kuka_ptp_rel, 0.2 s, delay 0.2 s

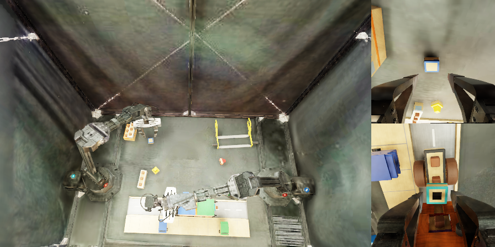R joints 13 44 -44 -1 86 15, -125 82 101, 1 6 -100, 100 -4 1, 39. L joints 55 16 15 -12 70 -39, 265 231 61, -25 -5 -97, 16 -99 1, 50. Camera -224 7 1240, 44 1 -90, 3 -100 0

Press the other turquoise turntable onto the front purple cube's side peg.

R: PTP_REL {A1 0.07, A2 0.03, A3 -0.20, A4 -0.22, A5 0.23, A6 0.05}
R: GRIP(34.4)
L: PTP_REL {A1 0.00, A2 0.00, A3 0.00, A4 0.06, A5 0.00, A6 0.00}
L: GRIP(50.5)
